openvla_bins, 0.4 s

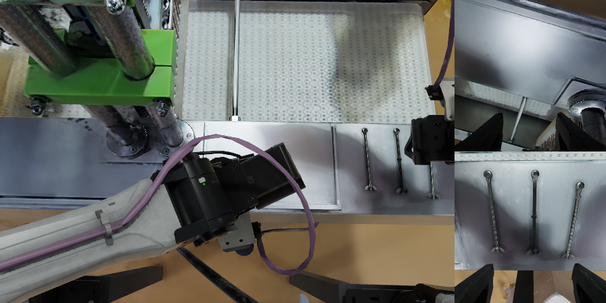R 328 -2 600, -1 19 98, 100 2 1, 60. L 8 39 592, 12 -11 99, -96 23 14, 40. Camera 696, 0 -26 -97

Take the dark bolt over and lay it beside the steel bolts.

128 128 128 129 128 129 172 128 128 128 128 128 128 115
